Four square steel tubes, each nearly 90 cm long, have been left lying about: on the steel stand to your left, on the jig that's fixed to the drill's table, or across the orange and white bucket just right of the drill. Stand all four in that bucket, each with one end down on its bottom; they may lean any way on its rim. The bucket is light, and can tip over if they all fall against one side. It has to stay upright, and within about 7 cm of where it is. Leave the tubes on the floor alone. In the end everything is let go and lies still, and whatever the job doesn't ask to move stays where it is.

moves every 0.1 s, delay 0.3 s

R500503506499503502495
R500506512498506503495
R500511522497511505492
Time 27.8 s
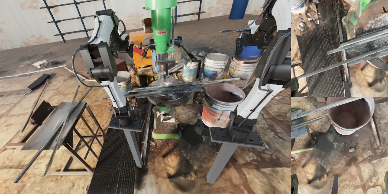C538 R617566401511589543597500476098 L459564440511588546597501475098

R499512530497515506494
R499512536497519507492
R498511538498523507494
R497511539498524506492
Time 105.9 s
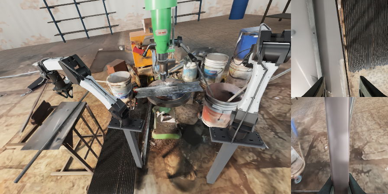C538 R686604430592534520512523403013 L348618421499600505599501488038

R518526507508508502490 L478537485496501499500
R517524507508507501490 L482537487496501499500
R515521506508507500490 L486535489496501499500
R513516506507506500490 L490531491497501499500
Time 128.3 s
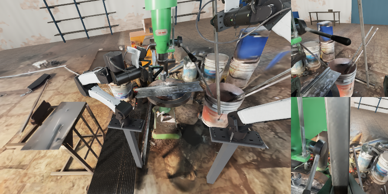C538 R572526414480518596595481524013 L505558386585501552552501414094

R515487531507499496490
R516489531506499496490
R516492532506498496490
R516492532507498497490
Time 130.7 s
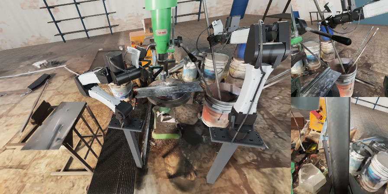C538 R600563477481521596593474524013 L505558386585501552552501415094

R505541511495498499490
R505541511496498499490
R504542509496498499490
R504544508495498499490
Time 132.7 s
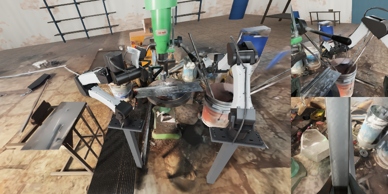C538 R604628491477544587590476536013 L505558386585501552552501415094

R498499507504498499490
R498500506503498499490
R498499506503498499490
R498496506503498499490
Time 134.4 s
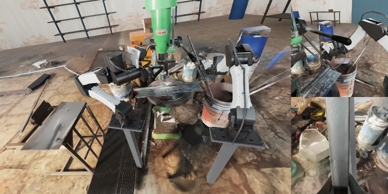C538 R604632493477542587589474536013 L505558386585501552552501415094

R503524501
R504534500498500498490
R504539499497500497490
R504534499497500497490
R506526500498500497490
R506516501
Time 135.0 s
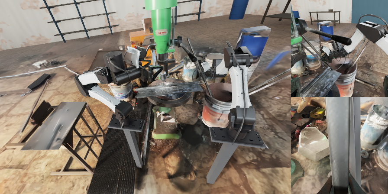C538 R604639494476543587589474537013 L505558386585501552552501415094

R506512502
R504510501
R503510499
R501508498
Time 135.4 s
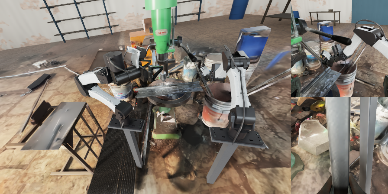C538 R605648494477545586588473538013 L505558386585501552552501415094

R500506498
R500505498
R500505498
R500505498499501500526
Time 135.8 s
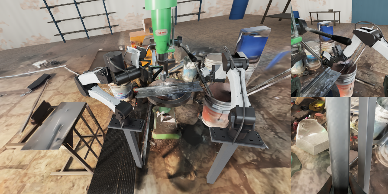C538 R606649494478545586588471538013 L505558386585501552552501415094

R500505498499501500526
R500506497498501500519
R500510495496501500500
R500510495496501500500
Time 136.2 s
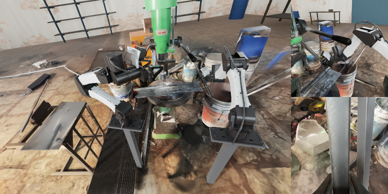C538 R607649495478544587588470537028 L505558386585501552552501415094

R500509495497501500500
R501507496
R501507496
R500503495
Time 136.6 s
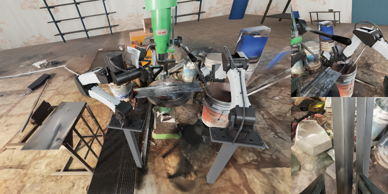C538 R607649495478544587588471537037 L505558386585501552552501415094

R498499494
R497488490
R496475489
R495458490
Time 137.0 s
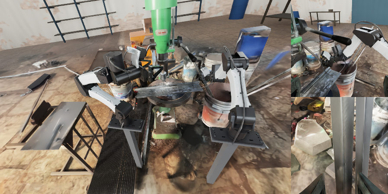C538 R607649495478545587588471537037 L505558386585501552552501415094

R493446492504499500500
R493441490504500500500
R493442487503502501500
R497443481501507502500
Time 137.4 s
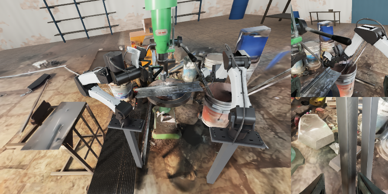C538 R606648490479549585589473538037 L505558386585501552552501415094

R501442476500511504500
R508446473499517506500
R513450473498520507500
R518458472497523508500
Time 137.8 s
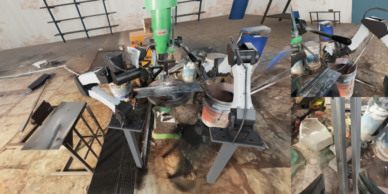C538 R606634484482550585590473535037 L505558386585501552552501415094

R520464470497525509500
R522468469498527509500
R524471468498528509500
R526473468498528509508
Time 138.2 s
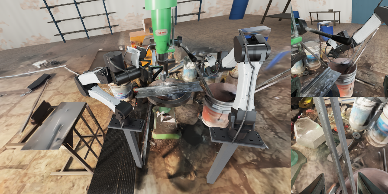C538 R609622475494554584596480520037 L505558386585501552552501415094

R527475467499529509508
R527476466500529508517
R528478464500530508513
R529480463500530507519
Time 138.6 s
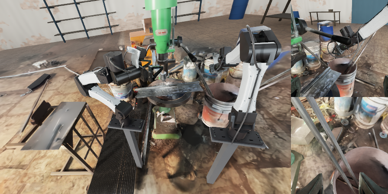C538 R615616465511560579599487496043 L505558386585501552552501415094

R527481465501528506514
R521484473503522505507
R518486477503520504514
R516489478502517504514
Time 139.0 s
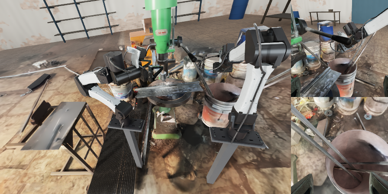C538 R621612454526566570595493471067 L505558386585501552552501415094

R514489479502516503507
R513488482503514502500
R510488485504511502500
R509490486503510502514
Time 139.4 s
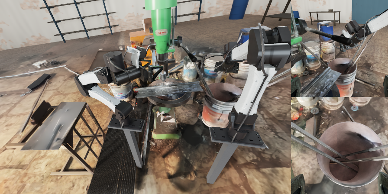C538 R626611447536568564589496455084 L505558386585501552552501415094

R509491486503509502514
R508490487503509501507
R508490487502509501500
R508490488502508501500
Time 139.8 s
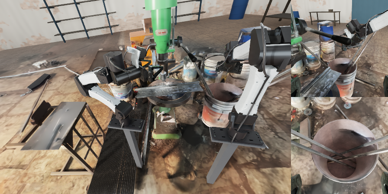C538 R628610444540569560585497447093 L505558386585501552552501415094

R507490491503507500500
R506489494504505500500
R504489495504504500500
R504490495504504500500
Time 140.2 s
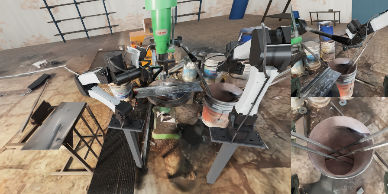C538 R629610441542570557582497443096 L505558386585501552552501415094

R504490495503503500500
R503491495503503500500
R503493496503503500500
R501497497
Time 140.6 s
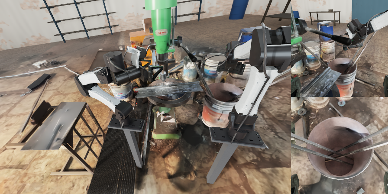C538 R630609441543570557581498442096 L505558386585501552552501415094

hold
hold
hold
hold
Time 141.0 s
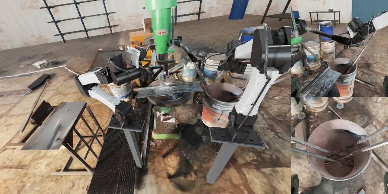C538 R630607440544569558580499439096 L505558386585501552552501415094

hold
hold
hold
hold
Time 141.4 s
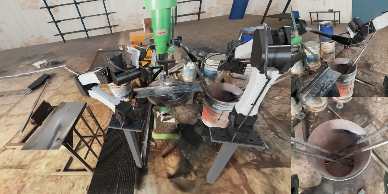C538 R630607439545569558579499439096 L505558386585501552552501415094

hold
hold
hold
hold
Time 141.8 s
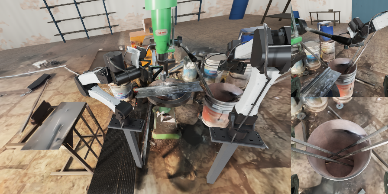C538 R630607439545568558579500439097 L505558386585501552552501415094

hold
hold
hold
hold
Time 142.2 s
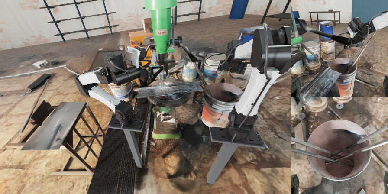C538 R630607439545568558579500439097 L505558386585501552552501415094

done
